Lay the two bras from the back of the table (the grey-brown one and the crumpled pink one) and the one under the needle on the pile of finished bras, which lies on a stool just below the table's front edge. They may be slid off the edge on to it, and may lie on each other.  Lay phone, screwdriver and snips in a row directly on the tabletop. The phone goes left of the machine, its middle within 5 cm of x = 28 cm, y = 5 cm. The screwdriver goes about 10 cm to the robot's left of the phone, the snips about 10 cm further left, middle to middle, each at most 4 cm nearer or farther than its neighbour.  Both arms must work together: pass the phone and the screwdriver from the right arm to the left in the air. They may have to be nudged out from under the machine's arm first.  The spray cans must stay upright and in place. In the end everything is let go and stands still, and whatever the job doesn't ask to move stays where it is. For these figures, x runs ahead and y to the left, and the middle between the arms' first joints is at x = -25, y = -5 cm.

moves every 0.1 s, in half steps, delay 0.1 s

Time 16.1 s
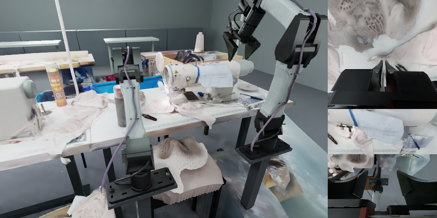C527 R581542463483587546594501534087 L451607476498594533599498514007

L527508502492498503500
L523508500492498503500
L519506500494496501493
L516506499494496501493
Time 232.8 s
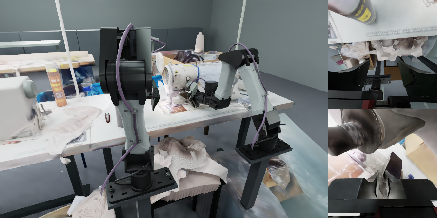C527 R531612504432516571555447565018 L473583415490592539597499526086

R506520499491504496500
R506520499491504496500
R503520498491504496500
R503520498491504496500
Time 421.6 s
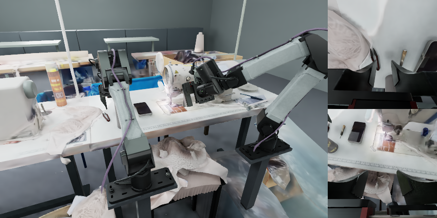C527 R528588445459548578588499547086 L425607470486594531593502537042

L481508469492506491500
L487506480495504492500
L489506483495504492500
L492508484495504492500
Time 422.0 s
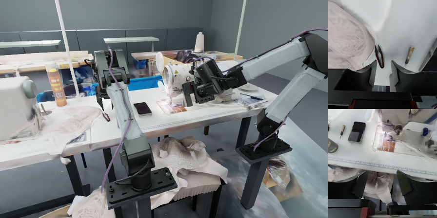C527 R528588445459548578588499547086 L422607466488596527594502535042

L489510483495504492500
L487512482495502492500
L486514481493502493500
L488512484495502492500
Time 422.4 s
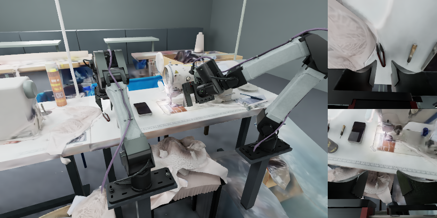C527 R528588445459548578588499547086 L421607464489596525594502534042

L493512488495502492500
L496510493497502492500
L497510495497500492500
L497510495497500492500
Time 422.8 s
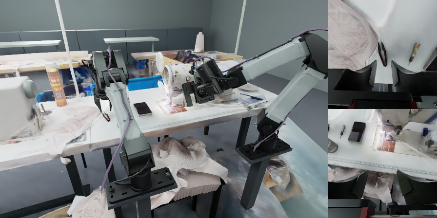C527 R528588445459548578588499547086 L420608463489596524594502534042

L497510495497500492500
L497510495499500494500
L500506496
hold
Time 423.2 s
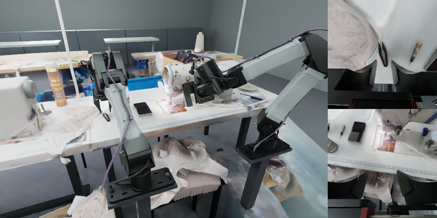C527 R528588445459548578588499547086 L419609462492597523594500534042

hold
hold
hold
hold
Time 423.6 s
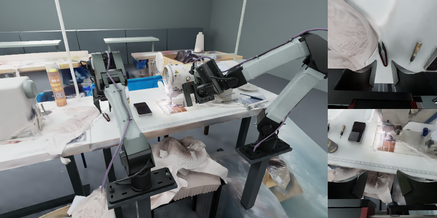C527 R528588445459548578588499547086 L419609462493597523594499534042

L498506501498500501500
L500514500497500499500
L502522499494500499500
L503526498493500497500
L502522499494500499500
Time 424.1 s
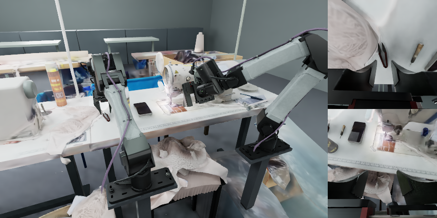C527 R528588445459548578588499547086 L419611462493597522594499534042

L501514497
L501510497496500500500
L501512497
L501512497
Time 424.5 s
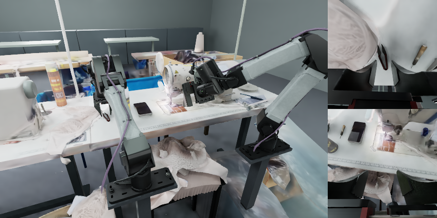C527 R528588445459548578588499547086 L419614462494598520594499534042

L500514496496500500500
L501514497
L501514497
L501508497
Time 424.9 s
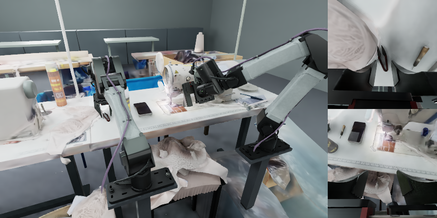C527 R528588445459548578588499547086 L419616462495598519594498534042

hold
hold
L499500498498500501490
L499500498498500501490
